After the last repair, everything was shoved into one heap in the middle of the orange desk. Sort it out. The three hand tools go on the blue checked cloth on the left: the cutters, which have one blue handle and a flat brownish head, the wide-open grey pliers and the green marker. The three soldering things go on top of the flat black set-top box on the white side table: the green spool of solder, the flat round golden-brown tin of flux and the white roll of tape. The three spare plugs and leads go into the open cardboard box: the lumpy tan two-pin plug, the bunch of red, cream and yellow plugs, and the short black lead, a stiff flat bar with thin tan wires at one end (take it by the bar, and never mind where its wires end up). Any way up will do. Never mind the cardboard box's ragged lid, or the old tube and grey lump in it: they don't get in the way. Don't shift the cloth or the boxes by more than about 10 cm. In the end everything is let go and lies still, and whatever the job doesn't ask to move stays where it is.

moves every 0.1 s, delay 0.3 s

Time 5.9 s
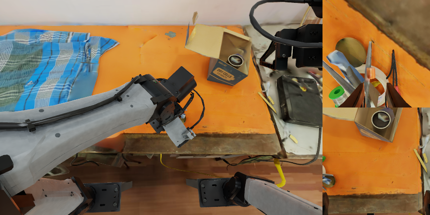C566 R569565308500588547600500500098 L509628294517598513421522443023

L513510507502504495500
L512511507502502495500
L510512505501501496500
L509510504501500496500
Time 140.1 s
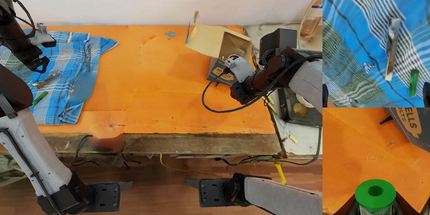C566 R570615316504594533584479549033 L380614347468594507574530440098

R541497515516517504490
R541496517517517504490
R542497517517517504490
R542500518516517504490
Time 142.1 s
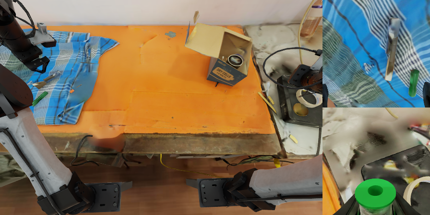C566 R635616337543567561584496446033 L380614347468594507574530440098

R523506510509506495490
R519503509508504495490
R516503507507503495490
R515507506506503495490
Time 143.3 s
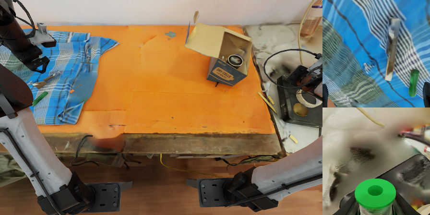C566 R643625342549561562578500438033 L380614347468594507574530440098

R507509498503502498490
R507509498502502498490
R507510498502502498490
R506508498502502498490
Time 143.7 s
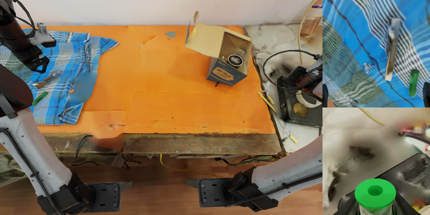C566 R643626342549561562578500438033 L380614347468594507574530440098

R505503499502501498490
R504498501
R503498501
R501498501
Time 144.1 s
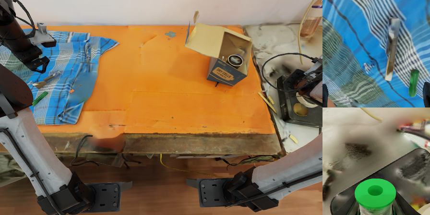C566 R644629342550560562577500437033 L380614347468594507574530440098

hold
hold
hold
R500499500500500500514
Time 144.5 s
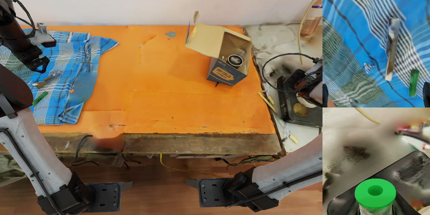C566 R645629342551559563577500436033 L380614347468594507574530440098

R500500501500500500514
R500499501500500500512
hold
hold
hold
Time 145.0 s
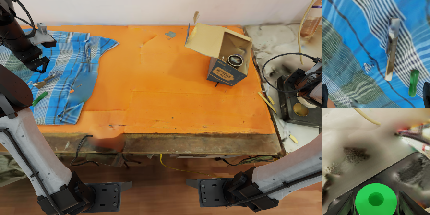C566 R645628342552558563577500436046 L380614347468594507574530440098

R499490500
R499479499
R500461500500500500523
R500443499500500500523
R501427501502500498540
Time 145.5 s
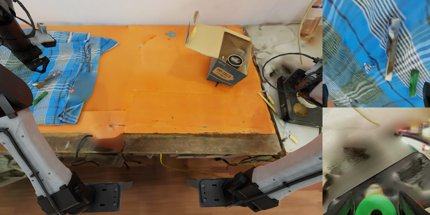C566 R645628342552559563577500436046 L380614347468594507574530440098

R501422501502500498531
R499445499501500499517
R497472496
R495494494497500502500
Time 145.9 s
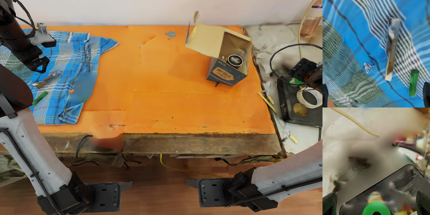C566 R646612343552557563577500436097 L380614347468594507574530440098

R495499494497500502500
R497495496
R498492498
R499489500
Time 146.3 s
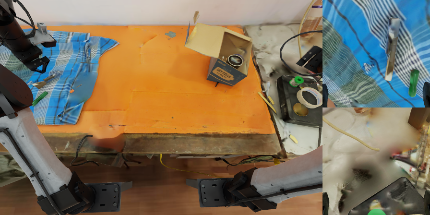C566 R646607342552559562577500436098 L380614347468594507574530440098

R500488501
R501490501
R501494501
R501497501
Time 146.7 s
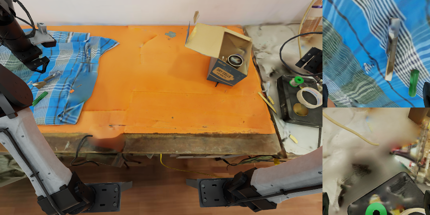C566 R645607342551560561577500436098 L380614347468594507574530440098

R501499502
R501499501
R501499501
R501499501
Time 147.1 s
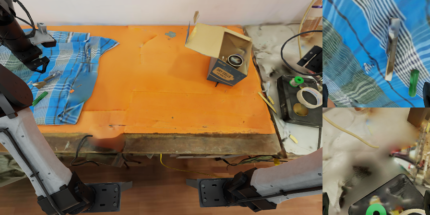C566 R645605342552559562577500436098 L380614347468594507574530440098

R501499502
R501499501
R501499501
hold
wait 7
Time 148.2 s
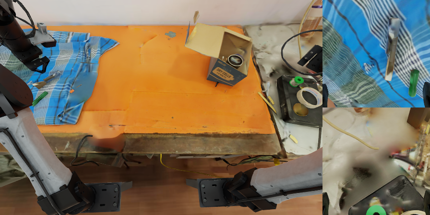C566 R646605342552558562577500436098 L380614347468594507574530440098

hold
hold
hold
hold
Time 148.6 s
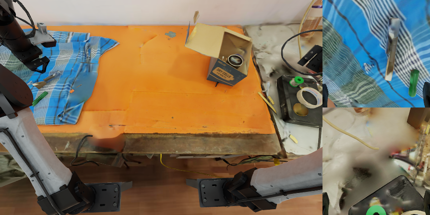C566 R646605342552558562577500436098 L380614347468594507574530440098

hold
hold
hold
hold
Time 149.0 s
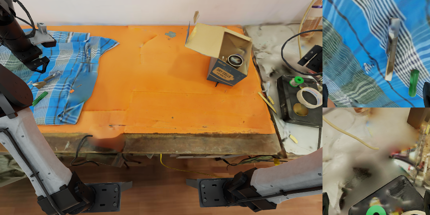C566 R646605342552558562577500436098 L380614347468594507574530440098

done
